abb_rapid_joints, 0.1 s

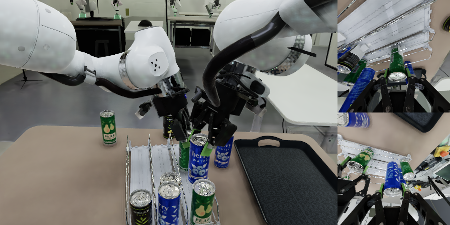R joints 20 -9 9 -122 25 112 85, 399 -86 205, -17 33 -93, -90 -44 1, 53. L joints -23 25 -16 -92 -15 124 -109, 531 -71 130, -7 -37 -93, 99 -17 -1, 53. Camera -85 -15 554, 88 1 -47, 2 -100 2
T_ROB_R: MoveAbsJ [19.7,-9.4,9.2,-122.3,25.2,112.1,85.2], vmax, fine, tool0;
T_ROB_R: g_MoveTo 52.6;
T_ROB_L: MoveAbsJ [-23.1,24.6,-16.1,-91.5,-14.9,124.0,-108.9], vmax, fine, tool0;
T_ROB_L: g_MoveTo 52.7;

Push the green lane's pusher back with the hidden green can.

T_ROB_R: MoveAbsJ [20.0,-8.0,9.3,-125.8,26.3,117.0,83.1], vmax, fine, tool0;
T_ROB_R: g_MoveTo 11.8;
T_ROB_L: MoveAbsJ [-23.0,24.4,-16.1,-91.5,-14.9,124.3,-108.9], vmax, fine, tool0;
T_ROB_L: g_MoveTo 12.3;
